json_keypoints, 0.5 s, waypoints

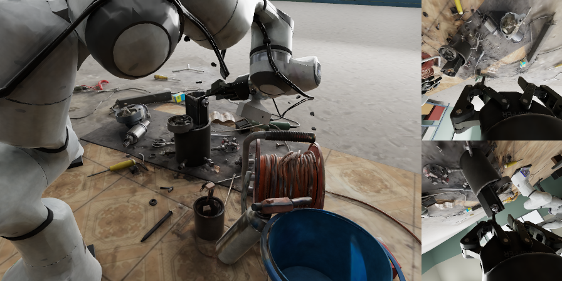R 508 -16 285, -39 82 -41, -85 -16 50, 39. L 347 341 390, 46 -2 -89, -1 100 -3, 88. Camera 142 -778 639, 36 77 -53, 91 -42 0
{"right": {"points": [555.3, -114.4, 334.5, 533.4, -11.3, 270.0, 483.0, -20.5, 299.5]}, "left": {"points": [292.0, 343.4, 496.2, 346.2, 395.3, 388.1, 347.4, 287.0, 391.0]}}

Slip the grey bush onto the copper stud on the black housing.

{"right": {"points": [555.5, -116.0, 333.9, 533.3, -13.6, 268.3, 482.5, -22.9, 298.0]}, "left": {"points": [292.0, 343.4, 496.3, 346.3, 395.3, 388.1, 347.5, 287.0, 391.0]}}
